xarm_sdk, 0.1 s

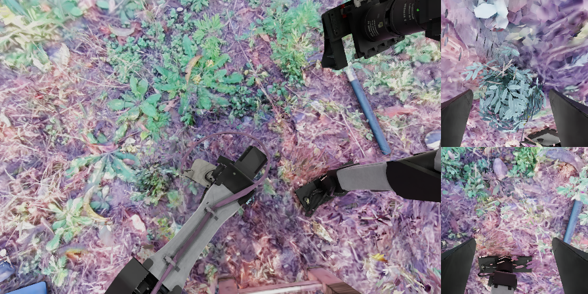R 278 -361 483, 45 0 -89, -2 -100 -1, 87. L 124 -40 219, 6 7 -100, 64 -77 -2, 87. Camera 145 -12 940, 16 -7 -99, -46 -89 -1
right.set_servo_cartesian([278.3, -361.4, 483.4, -179.3, -26.8, -1.5])
right.set_gripper_position(850)
left.set_servo_cartesian([123.7, -40.4, 218.7, -178.8, -5.2, 39.4])
left.set_gripper_position(850)

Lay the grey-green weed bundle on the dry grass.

right.set_servo_cartesian([278.4, -361.4, 483.5, -179.3, -26.8, -1.5])
left.set_servo_cartesian([123.0, -39.7, 209.6, -178.5, -5.2, 39.3])
